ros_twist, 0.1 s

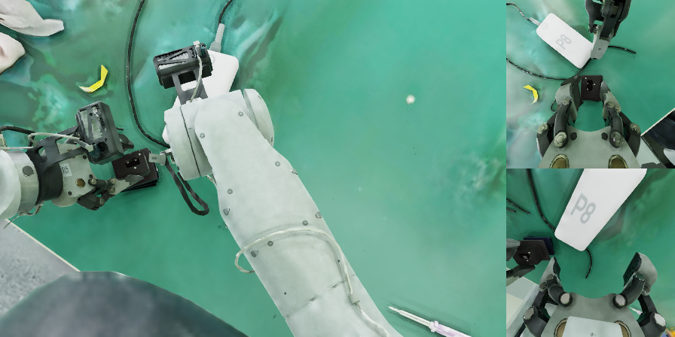R 368 168 49, 13 16 -98, 78 -63 0, 121. L 274 248 58, 62 -45 -64, -59 -81 0, 32. Camera 201 0 1043, 16 11 -98, 55 -84 0

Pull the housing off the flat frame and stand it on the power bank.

right_twist: {linear: {x: -0.003, y: 0.020, z: -0.001}, angular: {x: 0.00, y: 0.00, z: 0.00}}
right_gripper: {position: 0.121}
left_twist: {linear: {x: 0.000, y: 0.000, z: 0.000}, angular: {x: 0.00, y: 0.00, z: 0.00}}
left_gripper: {position: 0.019}
